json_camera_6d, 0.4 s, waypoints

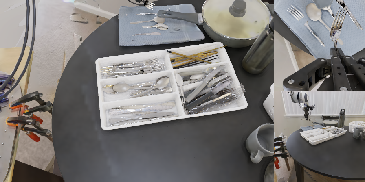R 7 -357 880, 10 33 94, -60 78 -21, 5. Camera 766, -2 -45 -89
{"arm": {"position": [0.007, -0.357, 0.880], "rotation": [0.798, 0.539, -0.269, -0.595, 0.776, -0.209], "gripper": 0.005}}

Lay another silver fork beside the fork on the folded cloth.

{"arm": {"position": [0.023, -0.387, 0.967], "rotation": [0.995, -0.045, -0.091, 0.020, 0.964, -0.266], "gripper": 0.000}}
